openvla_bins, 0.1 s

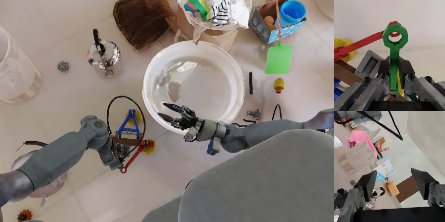R -15 -5 878, -91 -41 -12, 35 -58 -73, 59. L -216 211 1042, 9 46 88, -88 45 -15, 12. Camera 1198, 0 -31 -95

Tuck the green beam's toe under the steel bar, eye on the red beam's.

128 128 128 128 128 128 152 128 129 130 135 124 129 0
